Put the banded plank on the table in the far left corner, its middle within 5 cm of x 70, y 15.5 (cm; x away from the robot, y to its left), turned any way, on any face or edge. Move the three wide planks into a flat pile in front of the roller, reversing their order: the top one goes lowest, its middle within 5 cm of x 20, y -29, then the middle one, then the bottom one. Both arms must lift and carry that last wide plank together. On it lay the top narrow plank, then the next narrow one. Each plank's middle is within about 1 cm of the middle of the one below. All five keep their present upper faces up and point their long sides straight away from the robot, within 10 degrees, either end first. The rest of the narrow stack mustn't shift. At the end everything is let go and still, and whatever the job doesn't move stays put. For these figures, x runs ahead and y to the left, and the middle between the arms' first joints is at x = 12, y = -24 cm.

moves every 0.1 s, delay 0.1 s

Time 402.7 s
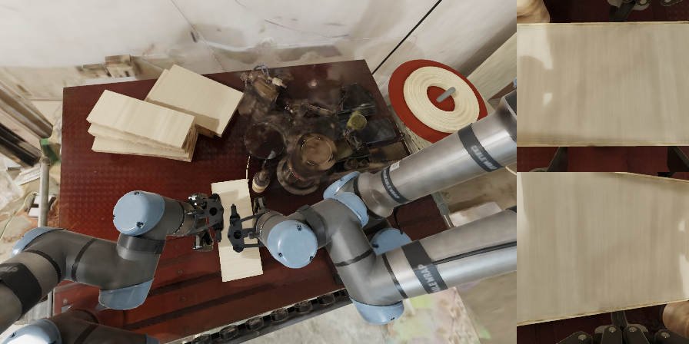C569 R519680281491595530483469593000 L489684276536593506518500402088

R477481502 L484483503
R478481502 L484483503
R478482502 L484484503
R477482503 L484484503
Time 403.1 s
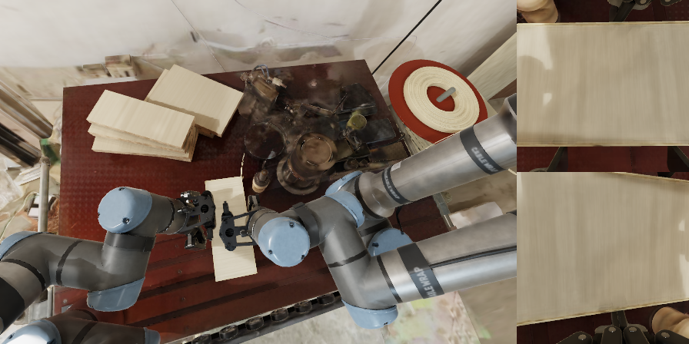C569 R515677282491595530483469593000 L484681276536593506518500402088

R477482503 L483484504
R476482504 L483484504
R476483504 L483484504
R476483504 L482485504500499499500
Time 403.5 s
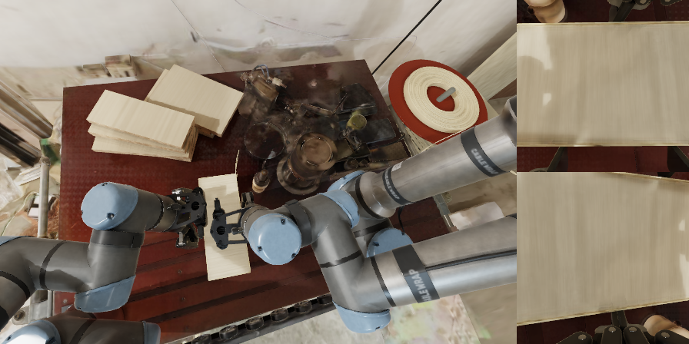C569 R510673282491595530483469593000 L480677277536593506518500402088

R476483504 L482485504
R477483504 L483485504
R476483504 L483486504
R476484505499499501500 L482486505
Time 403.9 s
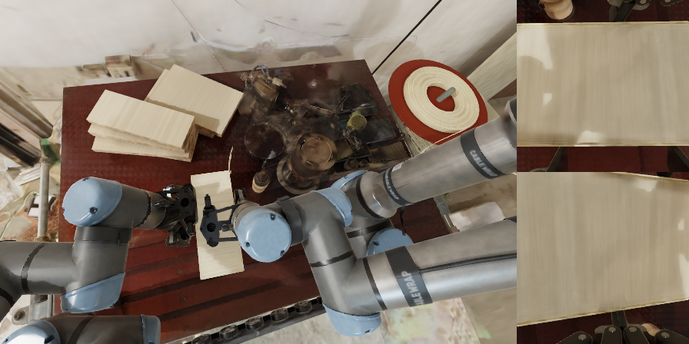C569 R505670283491595530483469593000 L475674278536593506518500402088

R476484505 L482487505
R475485506 L482487506
R475485506 L482487506
R475485506 L482487506
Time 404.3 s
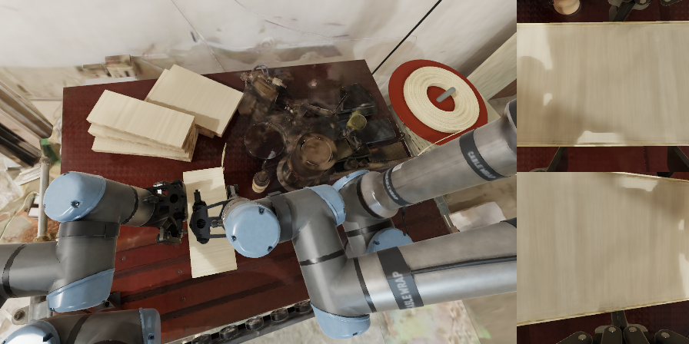C569 R501667285491595530482469593000 L470671279536593506519500402088

R475485506 L482487506
R476485506 L482488506
R476486506 L482489506
R476487507 L482489506500499499500
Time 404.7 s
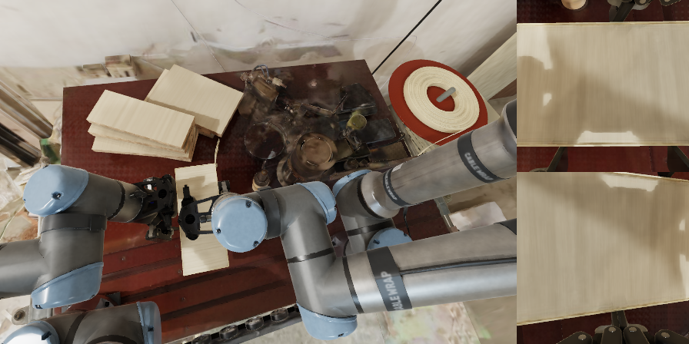C569 R496664286491595529482469593000 L465668281536593507519500402088

R475487507 L482490507
R475487508500499502500 L481490507
R475487508 L481490508
R475487508 L481490508
